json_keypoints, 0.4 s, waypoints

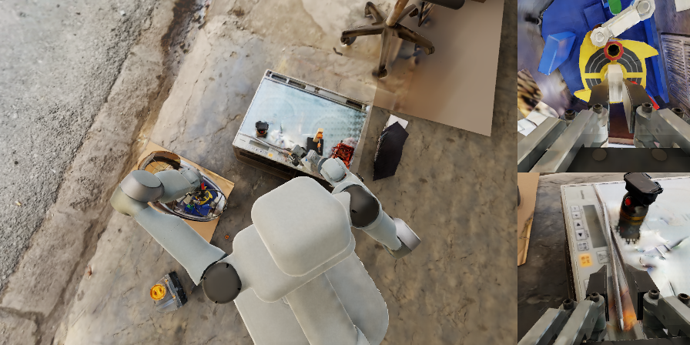R 365 -241 255, 74 30 -60, 44 -89 11, 18. L 403 211 124, 0 0 -100, 96 29 0, 12. Camera 23 89 1531, 23 -13 -96, -49 -87 0
{"right": {"points": [276.5, -276.6, 327.3, 356.8, -223.8, 252.9, 373.8, -257.8, 257.0]}, "left": {"points": [403.3, 211.8, 244.0, 418.6, 216.0, 124.0, 388.1, 206.8, 124.0]}}

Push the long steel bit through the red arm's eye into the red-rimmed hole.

{"right": {"points": [306.8, -265.2, 302.6, 387.2, -213.0, 228.1, 403.7, -246.0, 232.0]}, "left": {"points": [403.4, 211.8, 244.1, 416.0, 215.2, 124.1, 390.9, 207.6, 124.1]}}
